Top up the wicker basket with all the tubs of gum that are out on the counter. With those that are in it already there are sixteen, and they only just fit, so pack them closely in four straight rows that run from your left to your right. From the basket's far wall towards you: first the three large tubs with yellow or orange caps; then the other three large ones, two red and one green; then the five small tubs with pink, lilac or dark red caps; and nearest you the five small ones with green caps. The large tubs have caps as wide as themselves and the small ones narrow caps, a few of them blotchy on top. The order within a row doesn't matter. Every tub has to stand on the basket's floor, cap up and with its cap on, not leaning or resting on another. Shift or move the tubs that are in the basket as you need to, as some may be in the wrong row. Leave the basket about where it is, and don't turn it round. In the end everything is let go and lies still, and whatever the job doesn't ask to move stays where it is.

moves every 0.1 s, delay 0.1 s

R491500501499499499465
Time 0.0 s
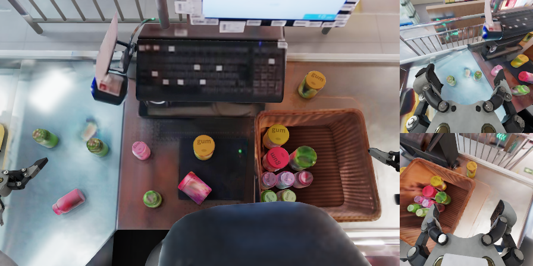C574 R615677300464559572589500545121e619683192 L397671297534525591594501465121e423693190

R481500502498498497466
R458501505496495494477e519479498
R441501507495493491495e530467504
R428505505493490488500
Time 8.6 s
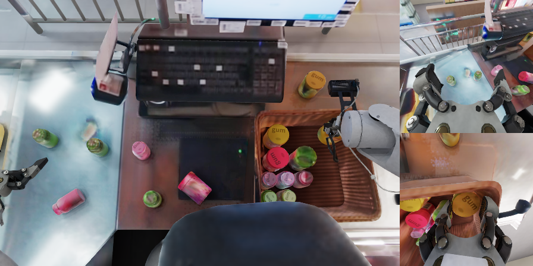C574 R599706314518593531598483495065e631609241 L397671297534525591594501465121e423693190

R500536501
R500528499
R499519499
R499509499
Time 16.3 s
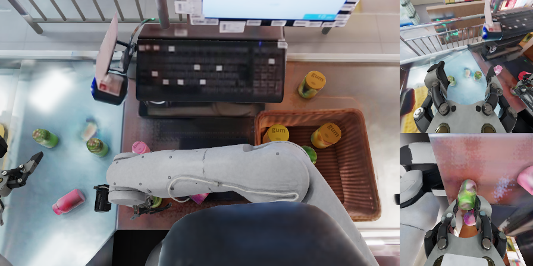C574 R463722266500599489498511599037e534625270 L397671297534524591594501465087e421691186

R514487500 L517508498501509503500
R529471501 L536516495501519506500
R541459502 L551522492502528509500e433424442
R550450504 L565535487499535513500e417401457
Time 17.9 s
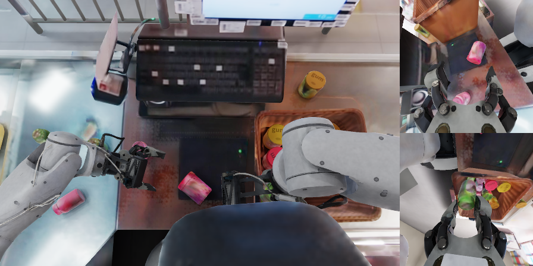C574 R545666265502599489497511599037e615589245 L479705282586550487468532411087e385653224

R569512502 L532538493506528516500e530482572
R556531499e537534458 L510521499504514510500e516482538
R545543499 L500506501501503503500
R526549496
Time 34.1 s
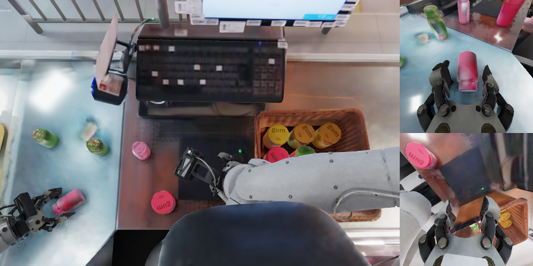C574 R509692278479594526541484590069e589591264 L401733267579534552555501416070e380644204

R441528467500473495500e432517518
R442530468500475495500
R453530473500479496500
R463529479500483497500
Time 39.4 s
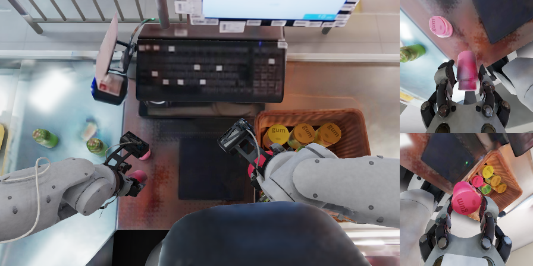C574 R541666281501596526576482562064e614588245 L458707279515598512583494445052e401591240

R570496519501523501490 L606498502471494519490e617520588
R569498519500523501490 L580519503479497513490
R568500518500523502490 L549536507486496510490
R566509518500523502490e520515469 L529548504490496508490
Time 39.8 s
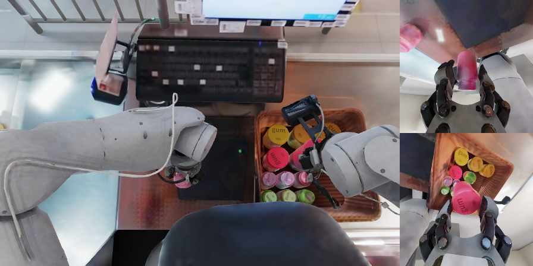C574 R569666288510596525592481535064e627594231 L491710280491597478589498454052e439598269

R564518517500522502490e515512474 L519555502494498505490
R555532514500518501490 L507547500496499503490e516544511
R544543512500515501490 L502535499e505535507
R526549505499509501490 L501521500
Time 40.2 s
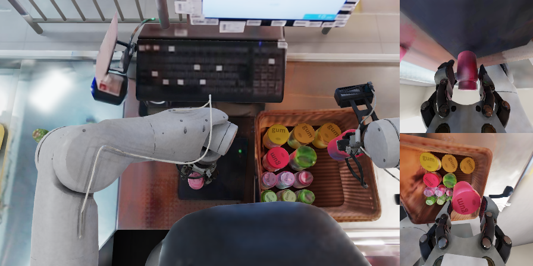C574 R593675295516596523598482509064e634601223 L498728281484594471590501455052e453615276

R514548501499505501490e504514508 L501513499
R505535498e501507507 L500506501
R502522497 L499503500
R499510499 L499502500
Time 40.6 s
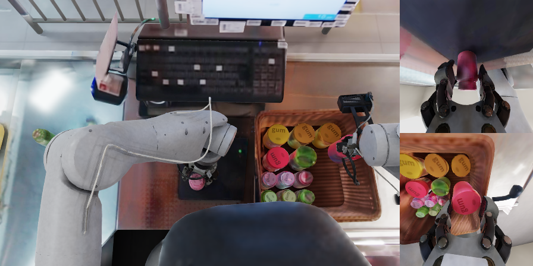C574 R599691296517596521598483502064e636606225 L498732281485594470590500456052e454619277

R499504499 L499502500
L499502500
L499502500
L499502500
L499502500
L499502500
L499502500
L499502500
R500507500 L499502500
R500515499 L499502500
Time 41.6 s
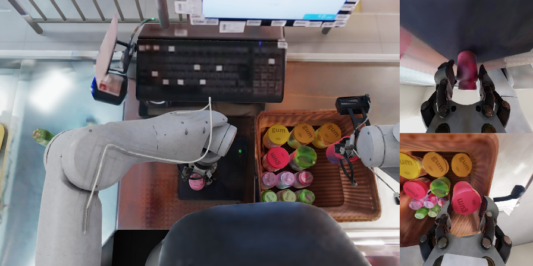C574 R598693296516596521599483502064e636607226 L498732281485594470590500456052e454619277

R500527498 L499502500
R500534498 L499502500
R501537497 L499502500
R501537497 L499502500
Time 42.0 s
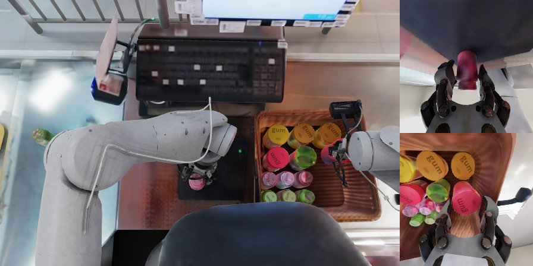C574 R598703296516596522599483502064e636611229 L498732281485594470590500456052e454619277

R501536497 L499502500
R501536497 L499502500
R501527497 L499502500
R501518497 L499502500
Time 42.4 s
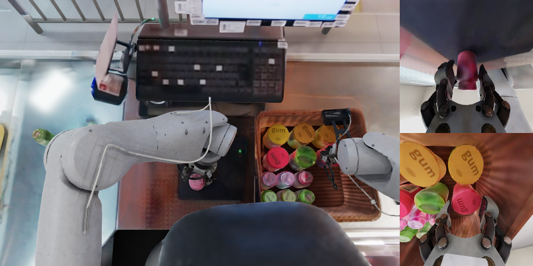C574 R598716296516596522599483502064e636615234 L498732281485594470590500456052e454619277

R501508499 L499502500
R501503499e497496504 L499502500
Re498496503 L499502500
R501501499 L499502500
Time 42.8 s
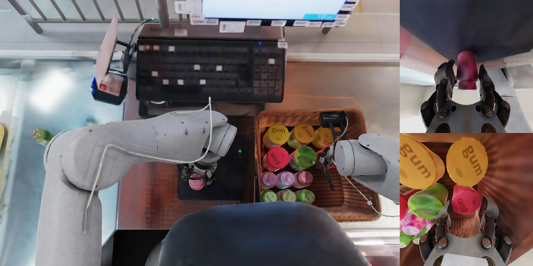C574 R598719296516596521599483502064e635616236 L498732281485594470590500456052e454619277

R501501499 L499502500
R501501499 L499502500
R501501499 L499502500
R501501499 L499502500
R501501499 L499502500
L499502500
L499502500
L499502500
L499502500
R501501499500500500514 L499502500500499500520
L499502500500499500520
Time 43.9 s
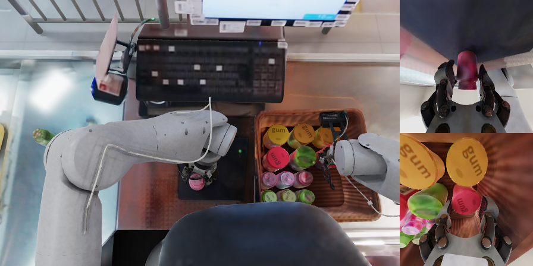C574 R599719296516596521599483502065e635615236 L498733281485594470590500456053e454620277

L499501500500500500516
R499498501500500500493
R499490501500500500491 L499491501
R499481501501500500494 L498482501
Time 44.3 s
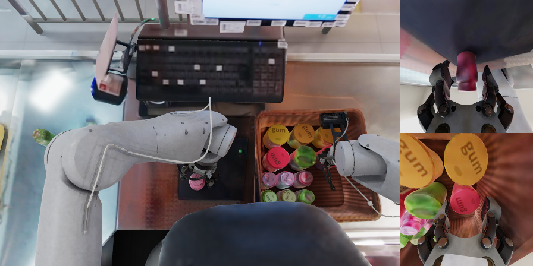C574 R599719295516597520598483502072e635615235 L498733280485594470590500456070e453618276

R494459502501498500500e498477488 L494460502502498500500
R490442501500497500500e495468484 L489444502504497499500
R478434503500491498500 L477445505508495498500e454458485
R466436499498487498500 L466454505511493497500e443464480
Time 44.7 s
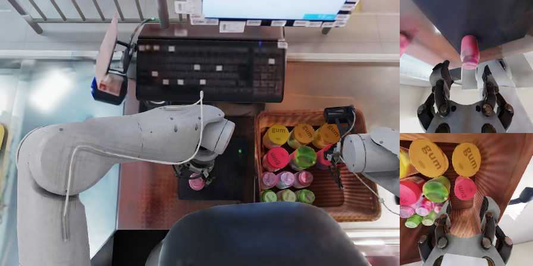C574 R596703294516597518598483506068e633606232 L495717281486595473591502458070e445608273

R449450495496481497500 L450464506515487496500
R439463494496476497500 L439468509518482496500
R430481489493473496500 L431474510517479496500
R427492488492472495500 L431477511517478496500
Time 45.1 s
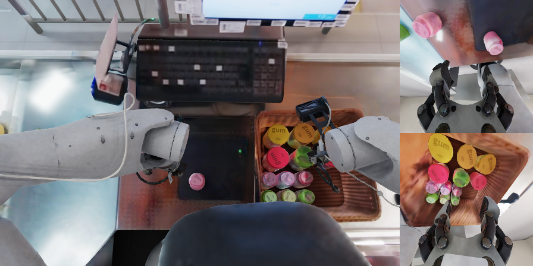C574 R575686291514598515593482533068e623593238 L474703285494600493597504478070e418597260

R426500487491471495500 L430479512518476496500
R426502486491471496500 L430480511518476496500
R426505486492472496500 L431482512517476496500
R425508486492472496500 L432483514518476497500
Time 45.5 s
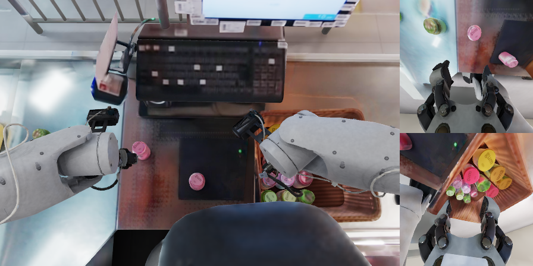C574 R546685287514599508571484568068e601587255 L445695291497598518599501511070e391599235

R426515485491471496500e431512534 L444491516515478499500
R426520485491471496500e429519529 L458499515512481500500
R430530485491472497500 L473515515507485504500
R434536485491473497500 L484527514503488507500
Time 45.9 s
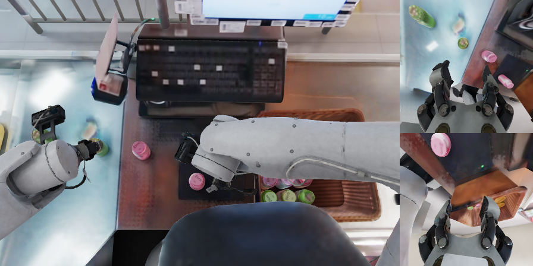C574 R518691283517598502538491592068e575591267 L424693298490593536592495539070e382607219

R449538487492478497500 L493542508500493506500
R459537489494483498500 L497549504499497503500
R477529493497491498500 L499540498e509504527
R489522495499496499500 L499526497e510496521
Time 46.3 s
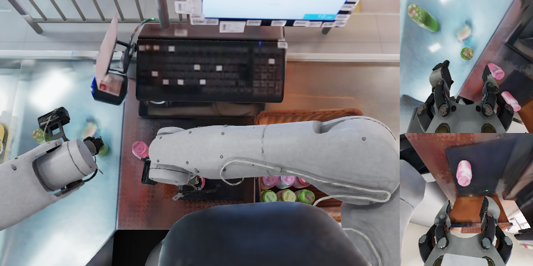C574 R499705280520598498511499599068e554602272 L421708302481591537588499547070e386606231

R496511498 L497511498
R498504499 L498505498
hold
hold
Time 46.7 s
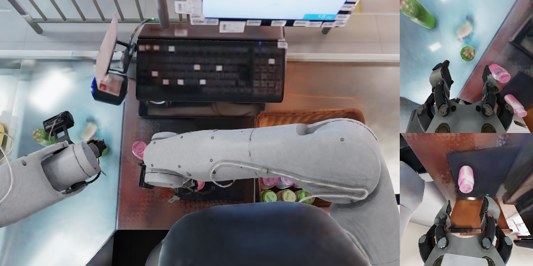C574 R498709279521598498509500600068e551606273 L421712302480591536588500547070e388605235

hold
hold
R499508499500500500489
R499515499500500500489
R501524499499500500493
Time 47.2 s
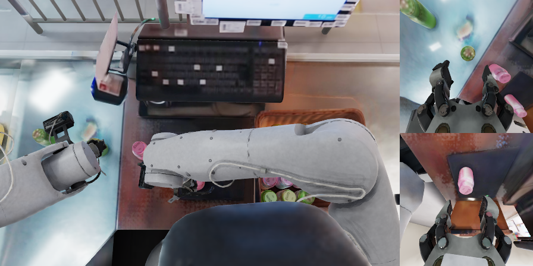C574 R497711279521598499508500600062e550607273 L421712302480591536588500547070e388605235

R501529499
R501525499
R500518498e499518505
R500508499e502512504
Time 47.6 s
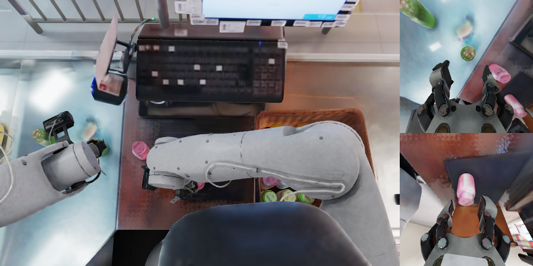C574 R498720279521598498508500600058e548613274 L421712302480591536588500548070e388605235

R499502497
hold
hold
hold
R500499500500500500460
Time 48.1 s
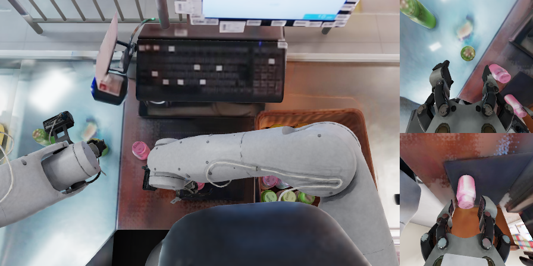C574 R498722279521598498508501600058e548615275 L421712302480591536588500548070e388605235

R500500500500500500460
R500500500500500500470
R500500500500500500479
R500500500500500500479
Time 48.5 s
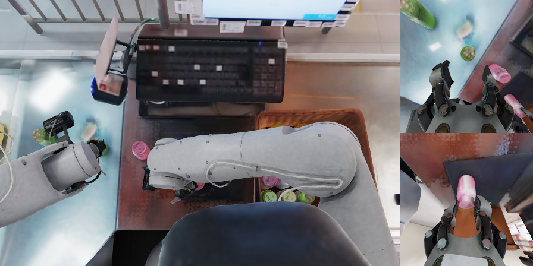C574 R497722279521598498508501600037e549615275 L421712302480591536588500548070e388605235

R500499500500500500479
R500491500
R500482500
R499460500
R499442501
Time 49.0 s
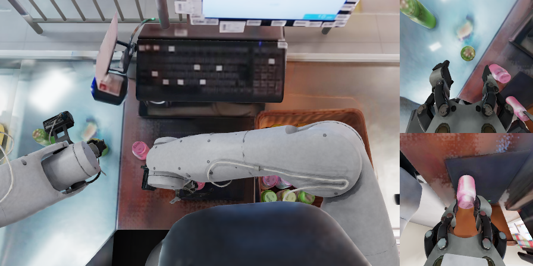C574 R498716278521598497508501600037e550612274 L421712302480591536588500548070e388605235

R499429503
R500426503
R505425503
R510426502501499501490e520454475
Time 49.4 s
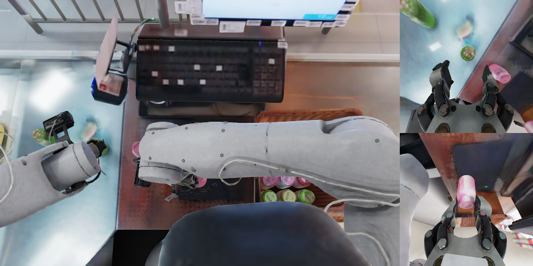C574 R499690278522598497508501600037e557598270 L421712302480591536588500548070e388605235

R521439503501498501490e524456473
R530452505503497500490
R544475504502497500490
R552491502501496501490
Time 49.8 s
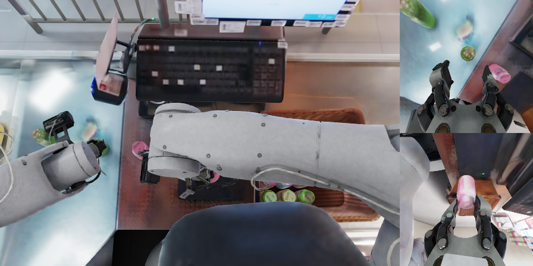C574 R508668279521598499504500600037e568584262 L421712302480591536588500548070e388605235

R565504502500495500490e552482477
R571509502500494500490e555483471
R576511503501495499490
R575513501500495500490
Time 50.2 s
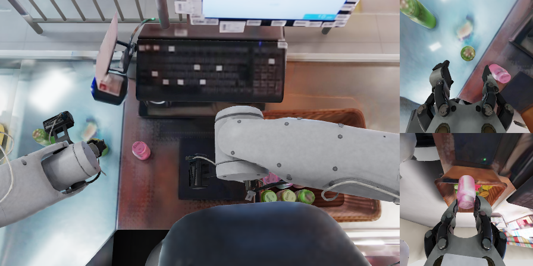C574 R533670279522598502494500600037e588579254 L421712302480591536588500548070e388605235

R573516499499494501490e560508470
R572518499499494502490e557511465
R573517499499495501490
R571518498499496501490
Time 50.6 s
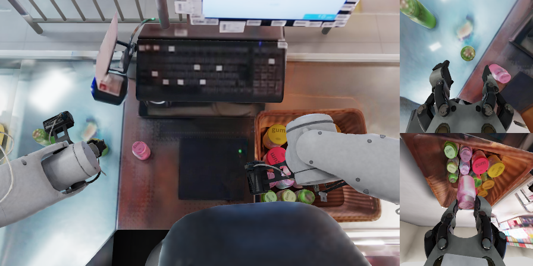C574 R563676280522597504483500599037e612584242 L421712302480591536588500548070e388605235

R568521498499496502490
R566523498499495502490e550547454
R555525498499497503490e536542459
R544524498500498503490
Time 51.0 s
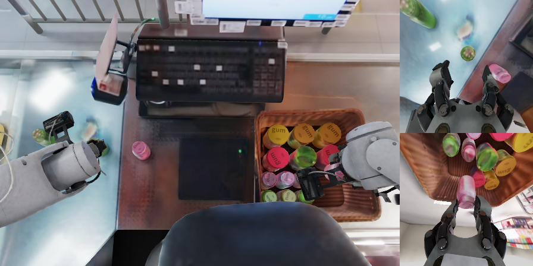C574 R592685280522597505474501597037e632600227 L421712302480591536588500548070e388605235

R525520498
R509517499e506513492
R503509500e499497499
R503502499
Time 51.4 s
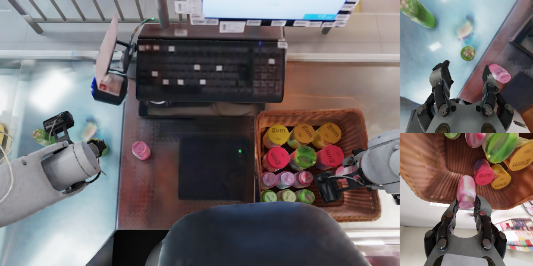C574 R601692280520598506473500596037e639611219 L421712302480591536588500548070e388605235

hold
hold
hold
hold
R502508500 L498506504500499501488
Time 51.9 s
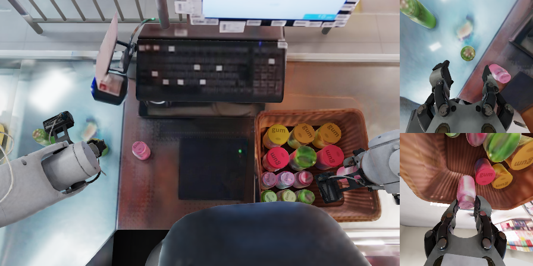C574 R602692280520598506473500596037e639611219 L421712302480591536588500548070e389605236

R505515500499499500490 L497512509500499501488
R503527498e501507506 L495520512500500500492
R501534498e500506510 L492525514e516498525
R501537496 L491521511e516496523
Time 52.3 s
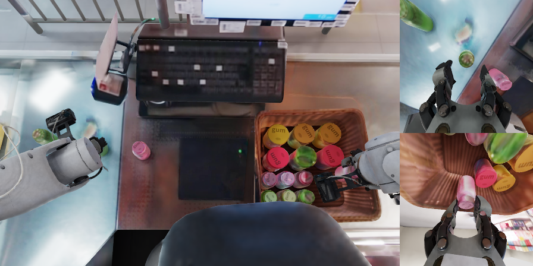C574 R603699281520598507472499596037e639614220 L420718306481591537588499548059e391606240

R500537496 L491514506
R499537496 L496507502
R499536496e496502517 L499503500
R499527496e494492517 Le506494505
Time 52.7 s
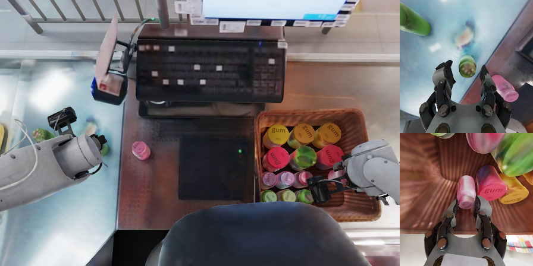C574 R603714280520598506472499596037e640619224 L418722309480591536588500548059e395605246

R502517497 Le507493505
R501508498 L498499500
R500503499
hold
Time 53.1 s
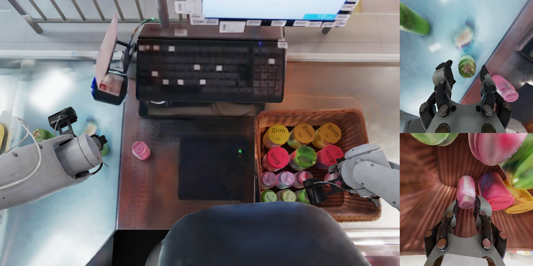C574 R604719279520598505472500596037e638617228 L418723309480591536588500548059e396604247

hold
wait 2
L500500500500500500460
L500500500499500500460
L500500500499500500470
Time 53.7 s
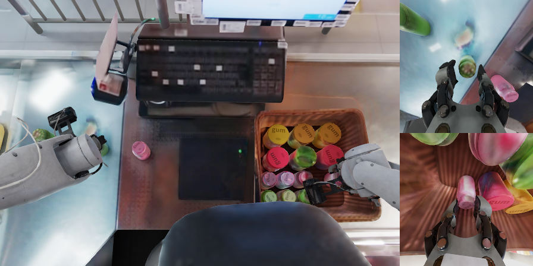C574 R604719280520598505472500596037e638617228 L418723309480591536588500548042e396604247

L500500500500500500480
L500500500500500500480
L500500500500500500480e504496502
L500492498e503490498
